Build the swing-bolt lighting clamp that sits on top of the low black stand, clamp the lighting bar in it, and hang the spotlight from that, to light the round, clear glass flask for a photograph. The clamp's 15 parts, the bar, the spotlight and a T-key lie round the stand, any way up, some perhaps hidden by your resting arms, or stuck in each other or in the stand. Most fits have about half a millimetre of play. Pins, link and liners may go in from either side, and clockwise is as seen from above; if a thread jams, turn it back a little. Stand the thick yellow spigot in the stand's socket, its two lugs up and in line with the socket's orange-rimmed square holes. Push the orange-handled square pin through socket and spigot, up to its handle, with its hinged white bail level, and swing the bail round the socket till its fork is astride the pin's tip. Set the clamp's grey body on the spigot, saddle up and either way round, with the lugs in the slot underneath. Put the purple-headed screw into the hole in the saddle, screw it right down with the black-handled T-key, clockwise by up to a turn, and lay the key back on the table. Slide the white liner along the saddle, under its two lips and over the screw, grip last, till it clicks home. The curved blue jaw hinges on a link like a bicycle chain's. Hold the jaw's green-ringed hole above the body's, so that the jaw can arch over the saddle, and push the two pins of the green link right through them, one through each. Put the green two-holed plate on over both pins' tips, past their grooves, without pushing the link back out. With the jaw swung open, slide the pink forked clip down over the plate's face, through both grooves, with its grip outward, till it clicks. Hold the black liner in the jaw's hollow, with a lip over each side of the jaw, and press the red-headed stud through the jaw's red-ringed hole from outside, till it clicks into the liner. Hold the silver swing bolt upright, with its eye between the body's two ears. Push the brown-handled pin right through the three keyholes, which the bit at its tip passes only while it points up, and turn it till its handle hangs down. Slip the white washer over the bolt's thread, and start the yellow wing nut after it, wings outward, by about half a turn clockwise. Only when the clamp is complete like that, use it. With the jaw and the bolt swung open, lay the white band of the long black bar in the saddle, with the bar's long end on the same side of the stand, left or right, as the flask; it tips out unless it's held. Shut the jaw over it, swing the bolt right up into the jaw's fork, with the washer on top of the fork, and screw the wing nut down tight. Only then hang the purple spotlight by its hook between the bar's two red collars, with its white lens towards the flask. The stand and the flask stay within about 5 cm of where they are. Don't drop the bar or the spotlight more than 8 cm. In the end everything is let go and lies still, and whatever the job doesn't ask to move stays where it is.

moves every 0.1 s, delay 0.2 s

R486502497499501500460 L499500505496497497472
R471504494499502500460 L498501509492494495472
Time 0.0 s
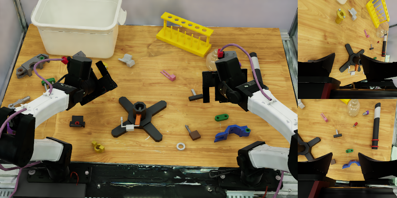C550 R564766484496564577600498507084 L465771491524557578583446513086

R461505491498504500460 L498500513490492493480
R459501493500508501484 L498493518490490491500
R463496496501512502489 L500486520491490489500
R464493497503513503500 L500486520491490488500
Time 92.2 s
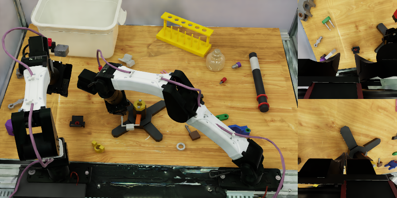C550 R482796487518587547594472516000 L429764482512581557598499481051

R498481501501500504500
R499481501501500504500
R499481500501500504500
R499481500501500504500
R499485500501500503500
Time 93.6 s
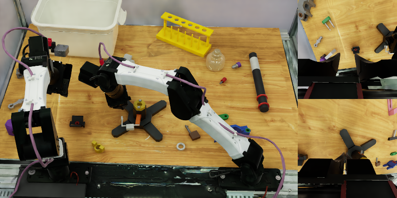C550 R482789488514586549596476516000 L429764482512581557598499481051

R501506499
R500506499
R500505499
R500503499
hold
R499497500
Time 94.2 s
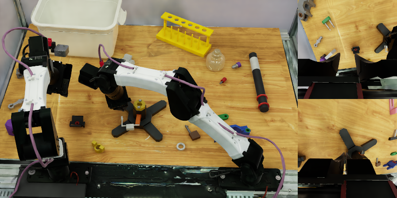C550 R482791488516586548595474516000 L429764482512581557598499481051

R499497500
R499497500
R499497500
R499487496 L501500500500500500460
R498476493 L502501500500501500460
R501464489 L502500500500500500460
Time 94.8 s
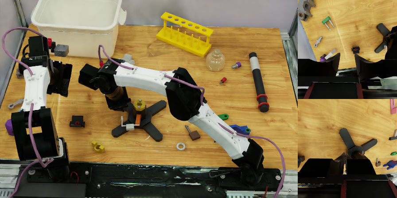C550 R482791488516587547595474516000 L429764482512581557598499481027

R505456487 L501501500500500500486
R514451487 L501477500500501500494
R517439488 L501454499
R520432491502501504500 L507455496500505502500
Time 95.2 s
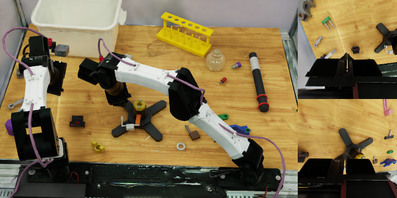C550 R484784487517587547595472517000 L429764482512582557598499481000

R526435493502501504500 L514470492499510505500
R534446492501500502500 L521496482495513507500
R525458494 L514504482494510507500
R528463497502500503500 L509502486497510508500
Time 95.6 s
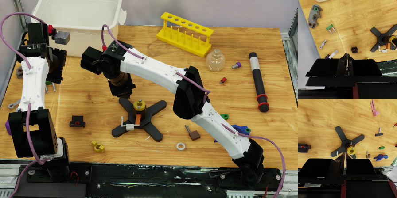C550 R489767484515587548595475517000 L433752483516581557596500473000

R530466499502500504500 L508501487499510509500
R536465499502500504500 L512501487499513511500
R523466502503500507500 L509501489500510509500
R523465503504500508500 L507503489499510510500
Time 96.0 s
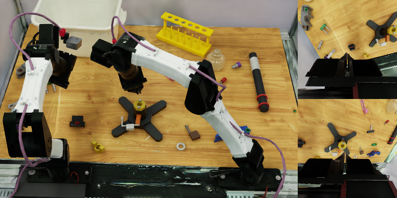C550 R499760483517587546595473517000 L439752480519583553592504461000

R526470502504499508500 L506504489499510510500
R534474499503499506500 L510505487499512511500
R525475501504499507500 L507504489499510509500
R525473503505500508500 L505504489499509510500
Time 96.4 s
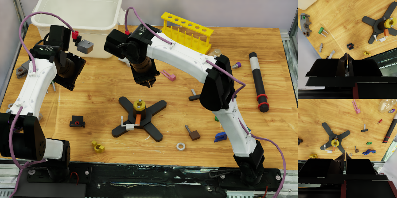C550 R509752482515587546595475516000 L444752477520584550586510449000

R527477502505499508500 L506505489499510511500
R535480501504499507500 L510505488499512512500
R527482502504499507500 L507505490499510510500
R526480503505499508500 L504505491499509510500
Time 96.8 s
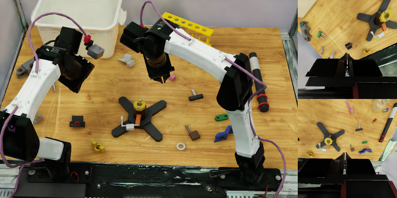C550 R519747482513587547596478515000 L449753475521585547577515438000

R528484502505498508500 L505505492499509511500
R536488501503498506500 L509506490499512512500
R527487503504499506500 L507505492499510510500
R526486503505498507500 L505503493500509510500
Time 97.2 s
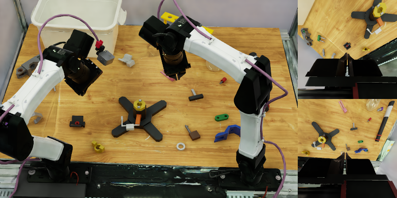C550 R531743482510587548597481514000 L454754472522587544568519429000

R527491503505497507500 L505502494501509510500
R536495502504498507500 L509502492501512512500
R527492503504498507500 L506501494501510510500
R525492504506497507500 L506500495501509510500
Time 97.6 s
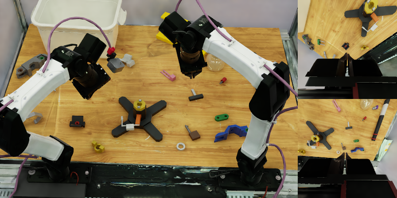C550 R542741481508587549598484513000 L459755469522589540557522421000

R525496504505496507500 L507498496502510510500
R534502504504497506500 L511497495502512510500
R526498505505498506500 L508497497502510508500
R524498505506496506500 L506496497502509508500
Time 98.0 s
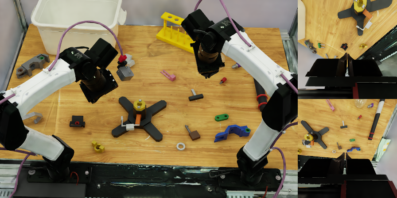C550 R556741481505587549599488511000 L464757466520591536544524413000

R524502506506495506500 L507496497503510509500
R532507506506495506500 L511496495503513510500
R524504507506496505500 L509497497503511509500
R521504507507494506500 L507497498503510509500
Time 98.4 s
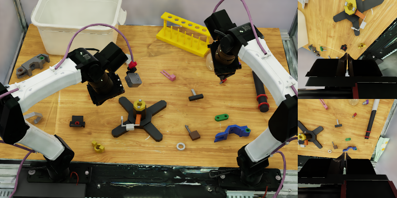C550 R568743480503587549599491509000 L469757463519593533531526409000

R520508509507493506500 L507496498503511509500
R529515509507495506500 L511496496503513510500
R522509509507495504500 L509496497502511509500
R517511511509493504500 L508496497502511509500
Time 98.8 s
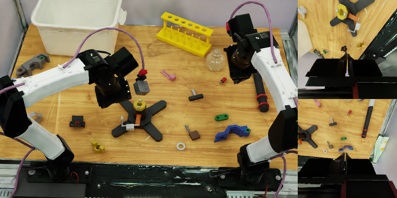C550 R577746479501587549599494508000 L473758462517594531520527406000

R516515513509492504500 L508496498503511509500
R523524512508493504500 L511496496503514510500
R518516512508495503500 L508497497503511509500
R511519515510493503500 L508497498503512509500
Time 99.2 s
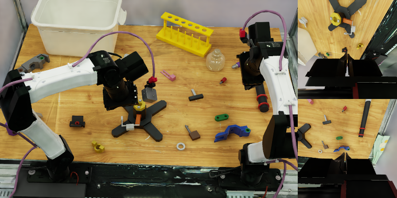C550 R586753477499587549600497508000 L478758459515595528507527404000

R506523516511493502500 L508497498503512509500
R508533514510494502500 L512496496503515510500
R507522515509496502500 L508496497503512509500
R503507517510495501500 L511497496503514510500
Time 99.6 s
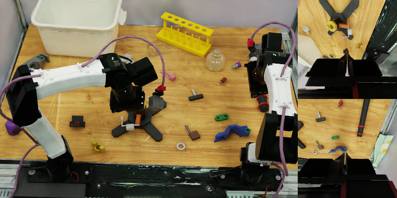C550 R591765476496587548600499510000 L483759457513596525491527404000

R499495519511495501500 L514497494503517512500
R498494517510496500500 L521497492503522514500
R498495513508497501500 L524499490502525515500
R498496512507498501500 L521505492502524515500
